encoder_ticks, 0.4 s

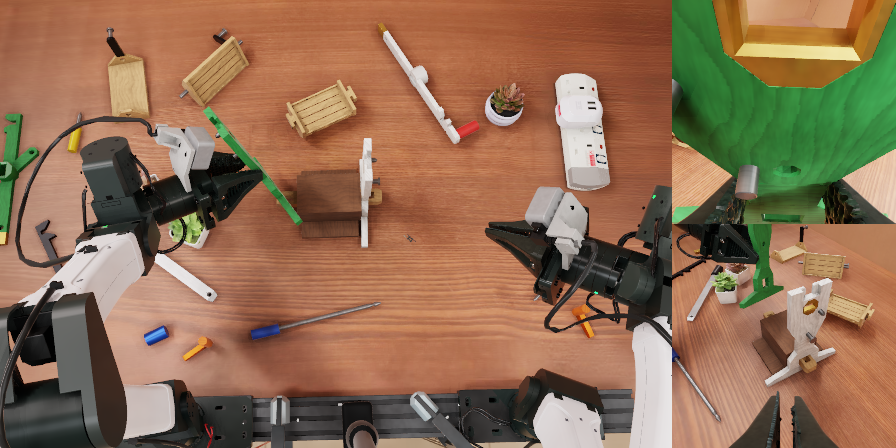R joints -21 54 46 -60 -64 -66, 213 -171 235, 48 77 -41, 85 -52 2, 7. L joints 8 90 35 17 67 17, 340 143 146, 44 -87 -24, -80 -50 32, 34. Camera 27 19 880, 30 0 -95, -3 -100 -1
1814,2663,2575,1370,1322,1297,7,2138,3068,2445,2237,2810,2238,34

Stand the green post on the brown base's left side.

1814,2667,2576,1370,1316,1297,5,2153,3147,2589,1906,2857,2614,0
